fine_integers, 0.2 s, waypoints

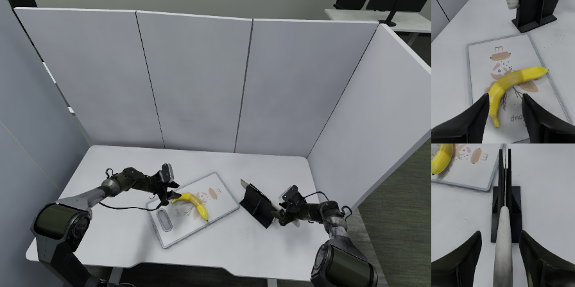R 315 -293 126, 37 50 -78, 75 -66 -7, 47. L 352 108 138, 27 -64 -72, -93 -37 -2, 41. Camera -96 -65 929, 67 4 -74, 8 -100 2
31485,-29340,12562,-24662,-10763,-8180,4674,35180,10783,13802,21400,-14667,8731,4112

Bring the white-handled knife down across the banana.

33025,-28258,13762,-25867,-11344,-6864,4948,35169,10778,13836,21383,-14544,8760,4010
